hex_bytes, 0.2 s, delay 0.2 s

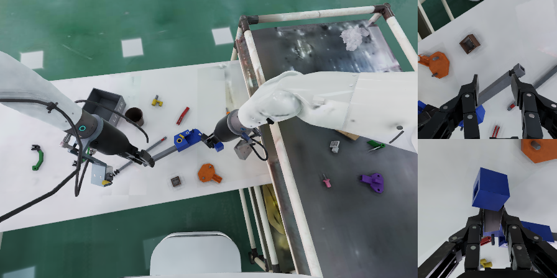R 38 732 241, -29 95 10, -64 -12 -76, 23. L -171 673 140, 33 94 -12, -91 35 23, 43. Camera 809, 5 95 32, 100 -5 0

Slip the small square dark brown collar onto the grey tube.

800800800800800800FFF8547D68B987B80B46770E
